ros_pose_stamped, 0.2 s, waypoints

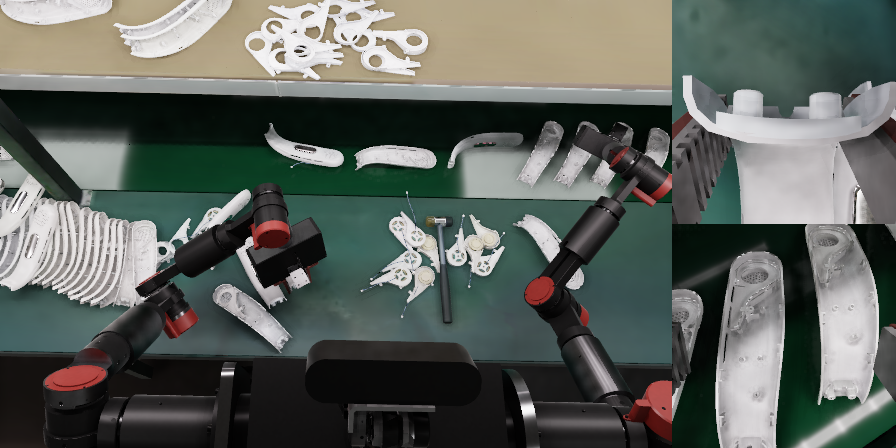R 633 -560 120, 56 -33 -76, -51 -86 -1, 69. L 303 125 88, -22 -13 -97, -50 87 0, 41. Camera -23 56 1202, 38 -1 -92, 2 -100 1
right_pose: {position: {x: 0.6328, y: -0.5605, z: 0.1198}, orientation: {x: 0.904, y: -0.250, z: 0.336, w: 0.089}}
right_gripper: {position: 0.0693}
left_pose: {position: {x: 0.3031, y: 0.1251, z: 0.0882}, orientation: {x: 0.256, y: -0.958, z: 0.035, w: 0.124}}
left_gripper: {position: 0.0406}

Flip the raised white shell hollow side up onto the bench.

right_pose: {position: {x: 0.6328, y: -0.5607, z: 0.1199}, orientation: {x: 0.904, y: -0.250, z: 0.336, w: 0.090}}
right_gripper: {position: 0.0698}
left_pose: {position: {x: 0.3022, y: 0.0993, z: 0.1014}, orientation: {x: 0.273, y: -0.946, z: 0.098, w: 0.143}}
left_gripper: {position: 0.0003}
